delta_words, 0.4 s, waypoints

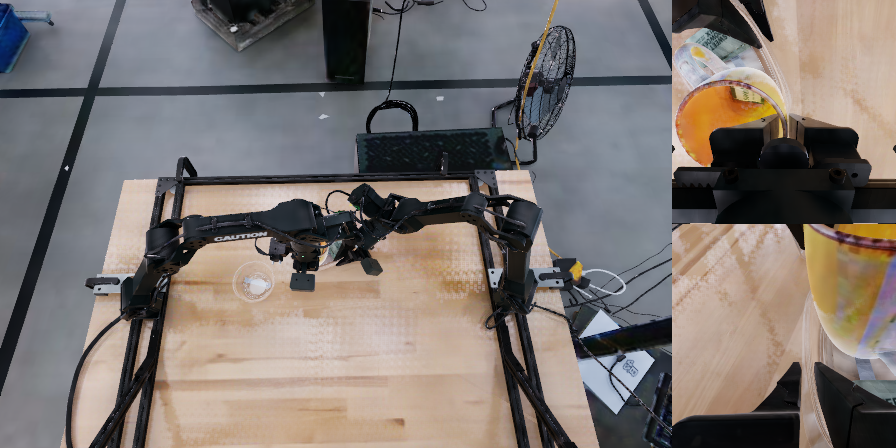R -2 945 314, -69 59 -41, -42 14 90, 9. L -75 896 294, -1 100 -1, -7 -1 -100, 6. Camera 996, -1 91 40, 100 1 0

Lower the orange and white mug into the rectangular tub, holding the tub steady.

R close 9 L right 2 down 11 away 1 tipaway 0 close 6
